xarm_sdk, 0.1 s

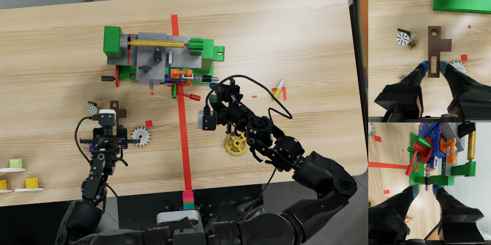R 355 -87 213, 64 46 -62, 72 -6 69, 28. L 297 196 46, 51 -6 -86, -9 -100 1, 26. Camera 175 0 1470, 8 -1 -100, -9 -100 0
right.set_servo_cartesian([355.2, -87.4, 212.9, 131.8, -21.5, 107.6])
right.set_gripper_position(252)
left.set_servo_cartesian([296.7, 195.6, 46.0, 179.2, -30.9, -5.0])
left.set_gripper_position(231)

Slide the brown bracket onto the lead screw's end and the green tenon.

right.set_servo_cartesian([334.9, -80.4, 213.9, 126.5, -17.9, 116.0])
right.set_gripper_position(257)
left.set_servo_cartesian([291.2, 173.7, 73.6, 177.6, -34.7, -13.2])
left.set_gripper_position(0)
